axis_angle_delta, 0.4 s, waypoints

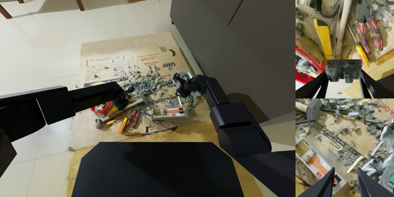R 617 -161 142, 27 32 -91, 76 -65 0, 42. L 523 203 139, 1 11 -99, -73 -68 -8, 53. Base. Camera 220 26 745, 50 1 -86, 0 -100 -1

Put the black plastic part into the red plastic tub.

right position: 0.0 0.0 0.0; rotation: -0.28 -0.91 0.32 0.1; gripper: 4.2
left position: 1.3 3.2 0.6; rotation: 0.02 -0.11 -0.99 20.8; gripper: 3.0
base: 0.0 0.0 0.0
